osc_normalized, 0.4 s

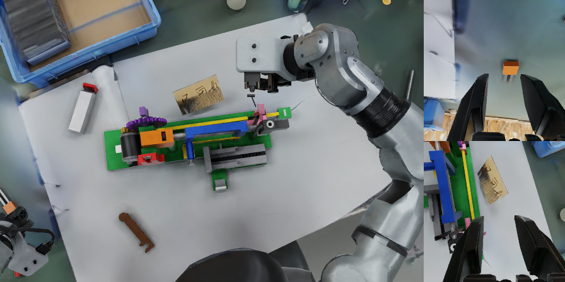R 354 -126 192, 25 49 -84, 94 -32 9, 31. L 258 381 43, 40 15 -90, -37 93 -1, 33. Camera 155 4 824, 17 -5 -98, -30 -95 0

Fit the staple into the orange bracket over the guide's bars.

[0.000, 0.000, 0.000, 0.000, 0.000, 0.000, 0.22, -0.003, 0.007, 0.002, 0.010, -0.001, 0.001, 0.17]
